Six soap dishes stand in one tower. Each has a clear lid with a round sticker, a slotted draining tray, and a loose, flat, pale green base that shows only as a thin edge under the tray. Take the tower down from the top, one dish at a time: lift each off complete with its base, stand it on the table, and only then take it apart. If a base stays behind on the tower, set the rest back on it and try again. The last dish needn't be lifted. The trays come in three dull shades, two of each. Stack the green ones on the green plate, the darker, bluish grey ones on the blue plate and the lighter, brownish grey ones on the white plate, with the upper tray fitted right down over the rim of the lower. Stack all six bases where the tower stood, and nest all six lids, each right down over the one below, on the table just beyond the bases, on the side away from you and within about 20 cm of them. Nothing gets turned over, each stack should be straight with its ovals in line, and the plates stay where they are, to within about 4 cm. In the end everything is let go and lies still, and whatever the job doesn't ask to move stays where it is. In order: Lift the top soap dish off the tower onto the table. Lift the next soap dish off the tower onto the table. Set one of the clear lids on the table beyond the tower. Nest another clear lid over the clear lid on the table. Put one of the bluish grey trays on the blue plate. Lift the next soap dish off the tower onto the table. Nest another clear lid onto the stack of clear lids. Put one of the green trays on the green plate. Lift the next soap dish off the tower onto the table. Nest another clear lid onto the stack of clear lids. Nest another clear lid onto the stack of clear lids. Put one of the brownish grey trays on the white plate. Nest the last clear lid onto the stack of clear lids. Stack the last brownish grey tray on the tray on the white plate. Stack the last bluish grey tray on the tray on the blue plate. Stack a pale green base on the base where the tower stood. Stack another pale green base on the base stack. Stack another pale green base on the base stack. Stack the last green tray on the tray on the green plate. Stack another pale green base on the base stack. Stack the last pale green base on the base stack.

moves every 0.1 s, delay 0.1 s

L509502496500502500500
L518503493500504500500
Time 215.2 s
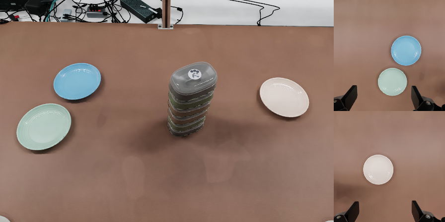C559 R643583385500600503600500500088e635531265 L378579394501600506600499503088e372533273

L530506488500507500500
L539507483500510500500
L544508479500511500500
L544507477501512500500
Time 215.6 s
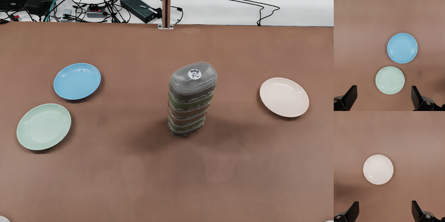C559 R643583385500600503600500500088e635531265 L386581392501600504600499497088e373533273

L543507476501512500500
L541507475502512500500
L540507475502512500500
L540508475501512500500
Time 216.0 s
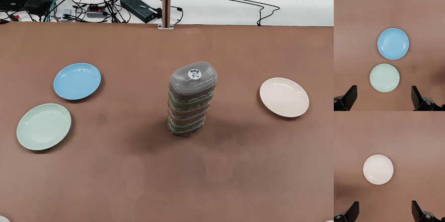C559 R643583385500600503600500500088e635531265 L400584387501600503599499486088e375532270

L540508475501512500500
L541509476501512500500
L541509477501512499500
L541509477501512499500
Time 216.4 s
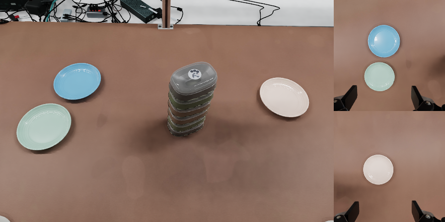C559 R643583385500600503600500500088e635531265 L413587382501600502597500476088e377531267

L540509477501512499500
L540509477502512499500
L541509477501512499500
L540509477501512499500
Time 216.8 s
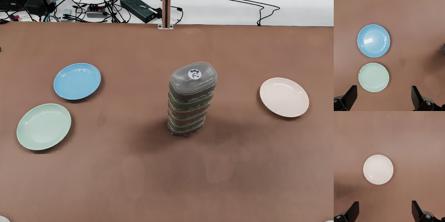C559 R643583385500600503600500500088e635531265 L425590376500600502594501465088e378531266

L540509477501512499500
L540510478501513499500
L540511479501513499500
L541512480501512499500
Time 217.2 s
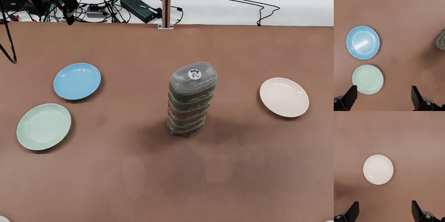C559 R643583385500600503600500500088e635531265 L438593370500600502589501455088e380531265

L541512481500512499500
L542513482500512499500
L542514484500512499500
L543515485500512499500
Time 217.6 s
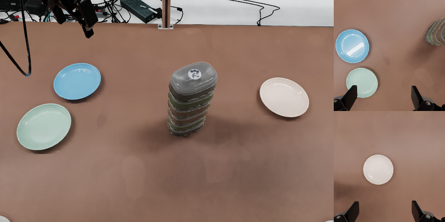C559 R643583385500600503600500500088e635531265 L450596364500600502584501445088e382532265

L543515486500512499500
L542515486500513499500
L542514487500513500500
L542514488500513500500
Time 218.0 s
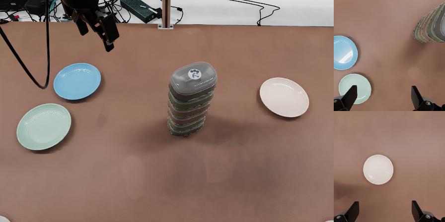C559 R643583385500600503600500500088e635531265 L463601358501600501577500436088e384532267

L543513489501512500500
L543512491501512500500
L544511492501513501500
L544511492501513501500
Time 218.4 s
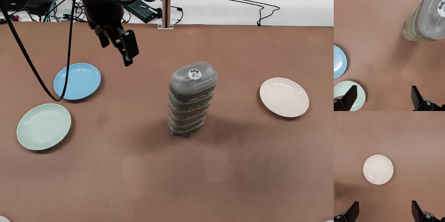C559 R643583385500600503600500500088e635531265 L474606352501600500570499428088e387533270

L545512492501513501500
L545512492501513500500
L545512493501512500500
L541511494501511500500
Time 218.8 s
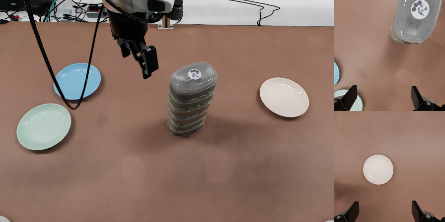C559 R643583385500600503600500500088e635531265 L487611347500600499561499421088e392536274

L533508497501509500500
L529506499501508500500
L525504501501507500500
L522502501502507500500
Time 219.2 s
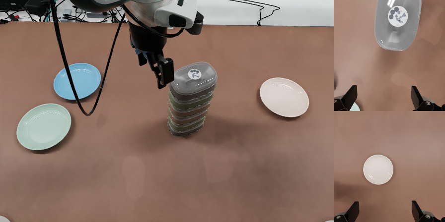C559 R643583385500600503600500500088e635531265 L495614344500600499555499416088e396538278

L520501501502506500500
L516500501502505500500
L514500502501505500500
L513500502501504500500
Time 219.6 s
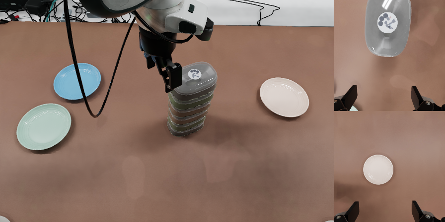C559 R643583385500600503600500500088e635531265 L500616343500600499552499414088e398540280

L513500502501504500500
L513500502501504500500
L512500502501505500500
L510499502502504500500
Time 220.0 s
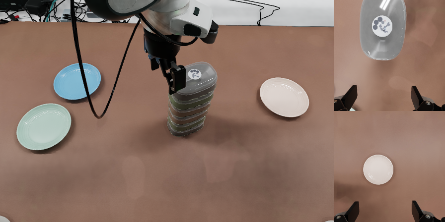C559 R643583385500600503600500500088e635531265 L502617342500600498550499413088e400541281

L507498503502503500500
L506497504502503500500
L505497504
L505497505
L505497504
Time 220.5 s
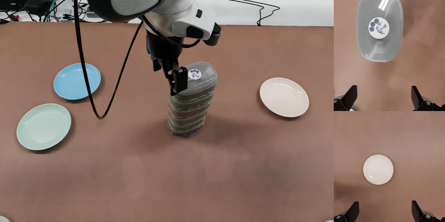C559 R643583385500600503600500500088e635531265 L503617342500600499549499413088e400541282

L505498503
L504499502
L502500501
hold
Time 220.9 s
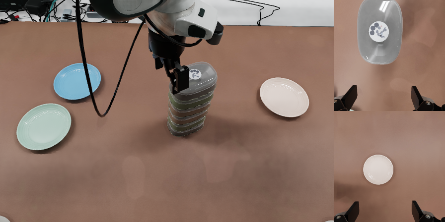C559 R643583385500600503600500500088e635531265 L505616342500600500547500412088e401541282

hold
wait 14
L499507506500501500500
L501514512500503500500
L501520516500505500500
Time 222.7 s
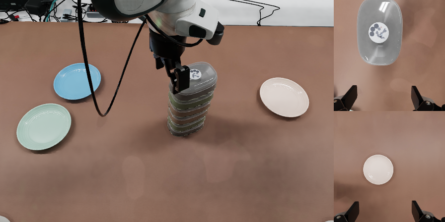C559 R643583385500600503600500500088e635531265 L505617343500600500546500411088e401542283

L503525519499505500500
L505527516499504499500
L507527513
L508526509
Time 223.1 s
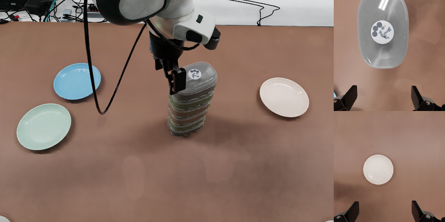C559 R643583385500600503600500500088e635531265 L504622346498600500542500409088e402543285

L507525507
L505525505
L504526504
L503527504
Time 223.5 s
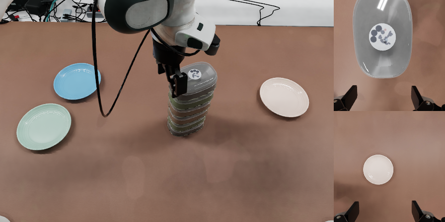C559 R643583385500600503600500500088e635531265 L505628347499600499542499409088e403545287

L502527504
L502527504
L502527504
L502521503
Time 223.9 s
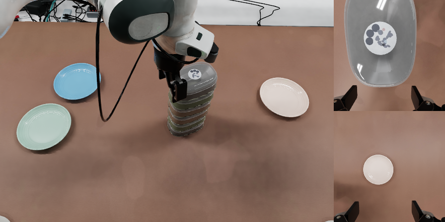C559 R643583385500600503600500500088e635531265 L506634347499600499541499409088e404546288

L504518504
L506516505
L507513505
L506511504
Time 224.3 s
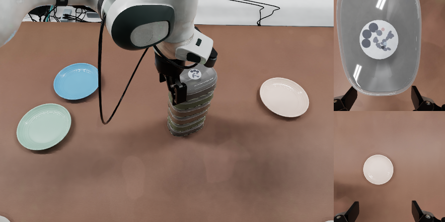C559 R643583385500600503600500500088e635531265 L506638348499600499541499409088e405547289

L506509503
L506507503
L505506503
L505506503
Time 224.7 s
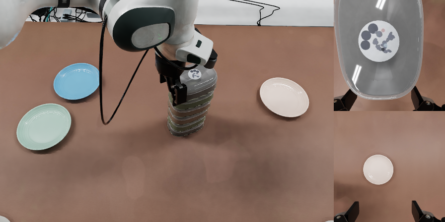C559 R643583385500600503600500500088e635531265 L506639348499600499540499409088e405547290

L504506502
L505506502
L506504503
L506502503
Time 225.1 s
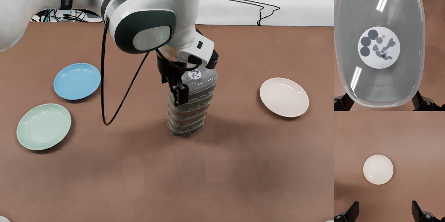C559 R643583385500600503600500500088e635531265 L508640349500600499541499409088e406548290

L508499504
L510497505
L509497505
L507497504
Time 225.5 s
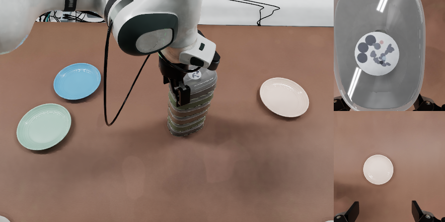C559 R643583385500600503600500500088e635531265 L509641349500600500541500409088e407549291

L504497503
L502497502
L501497502
L501496501
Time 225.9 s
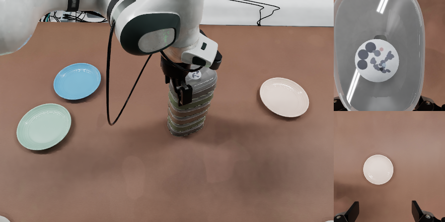C559 R643583385500600503600500500088e635531265 L510642350501600500541500409088e407550292

L500497501
L500498500
hold
hold
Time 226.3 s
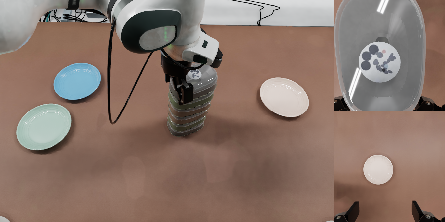C559 R643583385500600503600500500088e635531265 L510641350500600500542500409088e408550292

hold
hold
hold
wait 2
R491503498500495500500 L499499500500500500486
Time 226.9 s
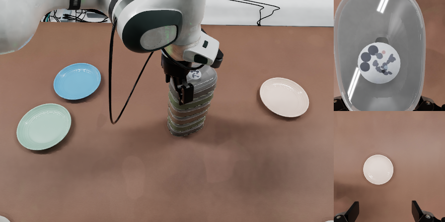C559 R643583385500600503600500500088e635531265 L511641350500600500542500409088e408550292

R482507496500490500500 L499499500500500500486
R470512494500483500500 L499499500500500500486
R461515492500479500500 L499500500500500500490
R456517490501476500500 L498490499500500500490
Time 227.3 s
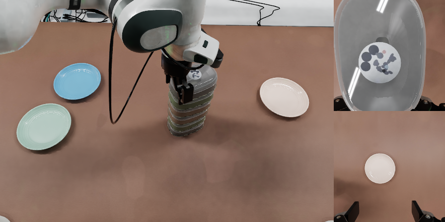C559 R639585385500600502600499510088e635531265 L511641350500600500542500409084e408550292

R455517487501475500500 L497479498500500500490
R456516484501475500500 L488474503
R457515482501475500500 L480470507
R458515482502475501500 L468477512500502499490
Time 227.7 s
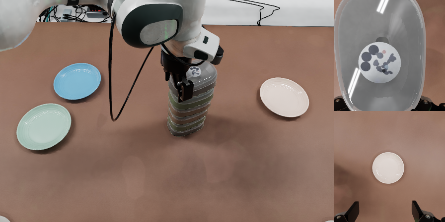C559 R625591384501600501594499533088e633531264 L510638351499600500542500409084e407550292

R458515483502475501500 L458486516500504499490
R458516483502475501500 L451494517499505499490
R457517483501475501500 L448501515498505499490
R457517483501475502500 L449503513498505498490
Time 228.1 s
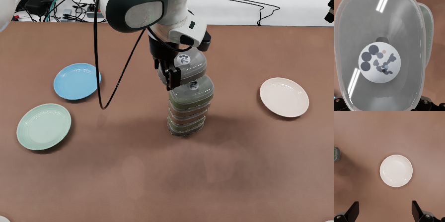C559 R613596381501600501583498555088e631531263 L500633358498600501541502409084e403547291

R458517483501475502500 L451503512499505497490
R458517483501475502500 L453504512499505497490
R458518484501475502500 L453505511499505497490
R457518484501475502500 L455511510500505496490
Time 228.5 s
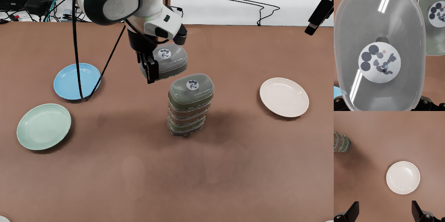C559 R601602378502600501567498574088e630531262 L486635365497600500538501408084e398544290

R457519485500475502500 L458516510500505496490
R457519485500475502500 L464526506500505496490
R457520487500475502500 L469533503499505497490
R457522489500475503500 L476539500499505496490
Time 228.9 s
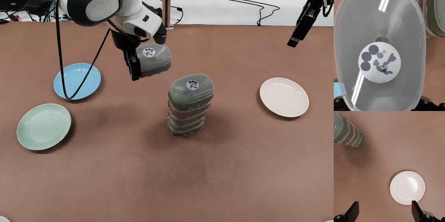C559 R588608374502600501546498589088e628531262 L475640371497600500535501406084e394543290

R457523490499475502500 L480542500499505496490
R457524491499475502500 L483545500500505496490
R457524491499475502500 L484547502500505497490
R457524492499475502500 L485548504500505497490
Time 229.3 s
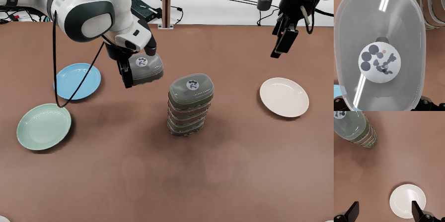C559 R576614371501600501523499597088e627531263 L469652372498600500532500405084e392543292

R457524492499475502500 L485548506500506497490
R458524492499475501500 L484548507501506497490
R458525492499475501500 L484548507501506498490
R459525493500475501500 L483547507501506498490
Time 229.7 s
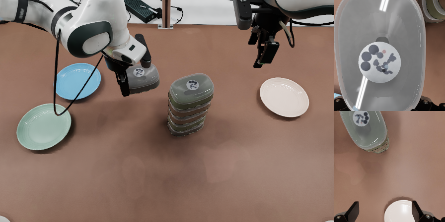C559 R564621369500600500499500600088e624532267 L465667374498600499529500404084e393546296

R460524494500474500500 L484547507501505498490
R463523496500475500500 L484546507501505498490
R465521497501476499500 L484546507501505497490
R471517500501480499500 L485544506501506497490
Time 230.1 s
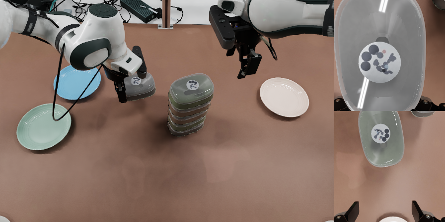C559 R552629365499600499475501597088e621534272 L461681376498600499526500403084e394551302

R476512502502484499500 L487539505501505497490
R483507504502488499500 L489531503501505498490
R490502506502492499500 L492524502501504498490
R494499506501495499500 L494518501501503498490
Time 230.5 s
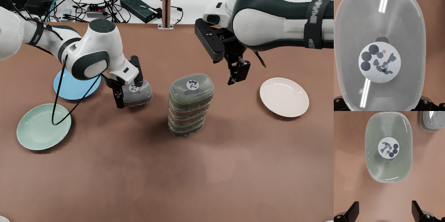C559 R546634364499600499462501592088e619535275 L457693378498600499523500403084e394556307

R497497507501496499500 L496515501501503497490
R497497506501497499500 L497510502501503497490
R498498505501497499500 L497509501501503497490
R499498505501497499500 L497509500501503498490
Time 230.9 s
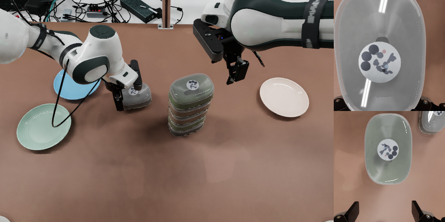C559 R545634364499600499460501592088e619535275 L456697378498600499522499403084e395558309

R499498504 L497509500501502498490
R499499502 L498508500501502498490
L498508500501502498490
L498508500501502498490
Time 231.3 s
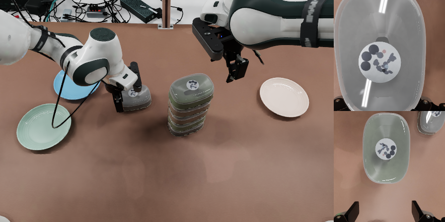C559 R544634366499600500458500591088e618535276 L456700378498600498522499402084e395559310

L499506500502502497490
L499504501502502497490
L499502500501501498490
hold
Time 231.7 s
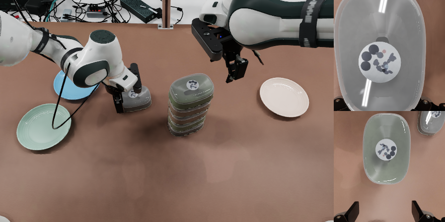C559 R544634366500600500458500591088e618536276 L456701378498600499522499402084e395560311

hold
hold
hold
L498500498
L498500498
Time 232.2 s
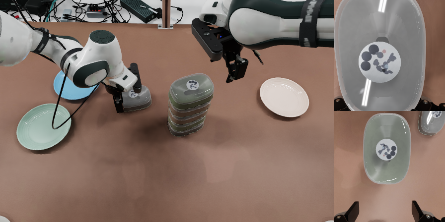C559 R544634365500600499458500591088e618536276 L456702378499600499521500402084e395560311

L498499497
L499498498
L499498498
L499498498
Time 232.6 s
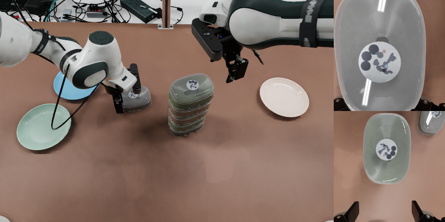C559 R544634365500600499458500591088e618536276 L456702378500600500521500402084e395560311

R498511499500501500500 L499498498500500499514
R496523499500502500500 L499498498500500500505
R493536499500503500500 L499498498500500500505
R490547499501504500500 L500498498
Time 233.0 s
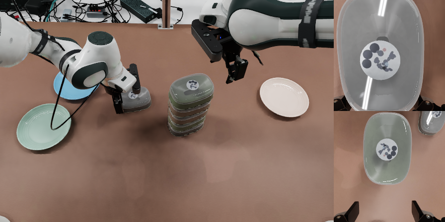C559 R544636365500600499458501591088e618536277 L455702378500600500520500402088e394560311

R489548499501505500500 L497491497
R489545498501506500500 L493484496500499500500
R490535496502505501500 L496478497500497500500
R491525495502504501500 L499475499499496500500
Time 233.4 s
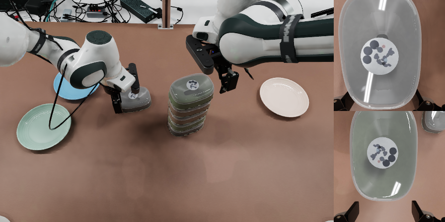C559 R542648365501600498459502591088e616538282 L455700378500600500521500402088e394558310

R493515495502504501500 L502478499499496500500
R495508496502504501500 L507486498498497500500
R497504498502503501500 L510495498
R498504499503503501500 L511500497
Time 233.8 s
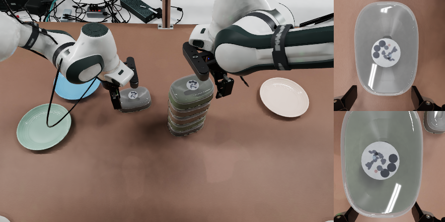C559 R540652364501600498460503592088e615539284 L455694378501600502522501403088e392555307

R498504499502503501500 L509503498498498501500
R498504499502503501500 L507503500498498501500
R499504498502503500500 L506503500498498501500
R500502498 L506503501498497501500
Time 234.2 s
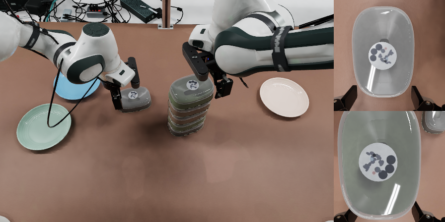C559 R540653364500600499461501592088e614539283 L456693378501600501522501402088e393555307

R497501497 L506503501498497501500
R495500496 L506503501498497501500
R495499497 L506503502
R494499497 L506503503
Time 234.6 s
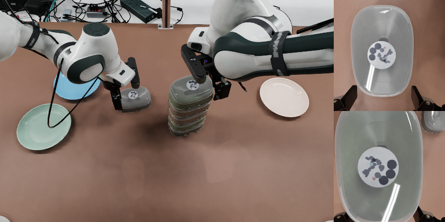C559 R539654363500600500463500593088e614539283 L456693377501600500523500403088e393555307

R493499497 L505504503
R494499498 L503504503
R496499499 L501504502
R498499500 L499502502
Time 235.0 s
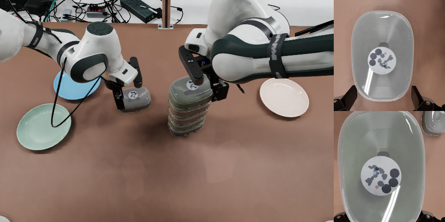C559 R537654362501600500463500593088e614539283 L458694378500600499524499403088e394556308

R499499501 L498500501
R499499502 L498499501
R499499502 L498498500
R499499502 L499498499
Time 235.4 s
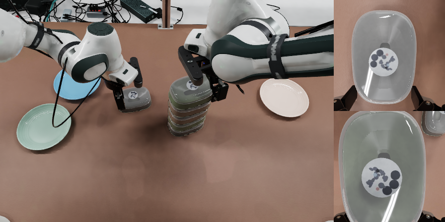C559 R537654362500600500463500593088e614539283 L458695378500600499525499403088e394557308

R499499502 L499498499
R499499502 L499498499
R499499501 L499498499
R499499501 L499498499
R499499501 L499498499
L499498499
L499498500
L498498500
L498498499
L499499499
L499499498
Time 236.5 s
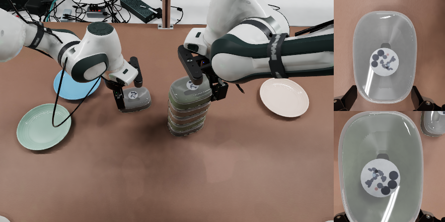C559 R537653362500600500463500593088e614539283 L458694378500600500525500403088e394556308

L499500498
L499500498
L498501498
L498500498
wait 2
